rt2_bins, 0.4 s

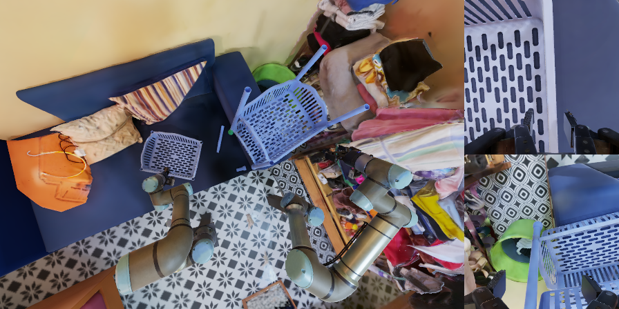R 380 -412 578, 50 -1 -87, 0 100 -1, 88. L 476 513 119, 17 -8 -98, -87 46 -19, 40. Camera 381 210 1334, 11 -15 -98, -24 -96 12

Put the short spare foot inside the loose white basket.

0 128 128 128 128 128 128 0 119 94 175 135 123 49 139
